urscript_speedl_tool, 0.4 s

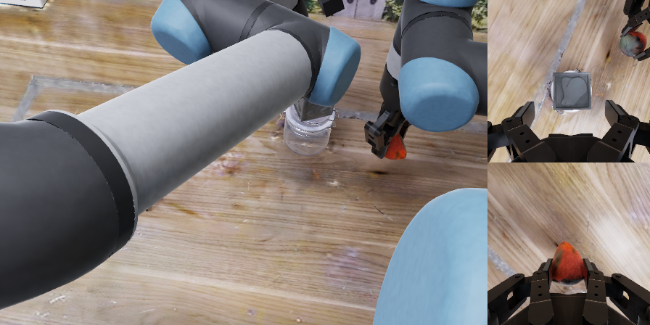R 222 680 508, 0 100 0, -73 0 -68, 36. L 88 620 593, 33 94 9, 27 0 -96, 85. Camera 796, 0 83 56, 100 0 0

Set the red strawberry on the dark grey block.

speedl(in_tool([-0.211, 0.031, -0.167, 0.00, 0.00, 0.00]), a=5) # right
rq_move(255) # right
speedl(in_tool([-0.145, -0.027, -0.132, 0.00, 0.00, 0.00]), a=5) # left
rq_move(1) # left
